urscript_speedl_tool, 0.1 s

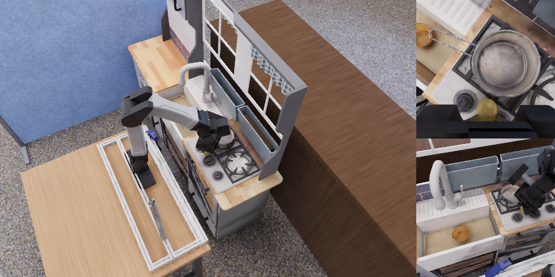R 0 1184 736, 14 93 33, 90 1 -43, 28. Camera 1209, 0 83 56, 100 0 0

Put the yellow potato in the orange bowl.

speedl(in_tool([0.027, -0.013, -0.072, -0.21, 0.15, -0.10]), a=5)
rq_move(180)
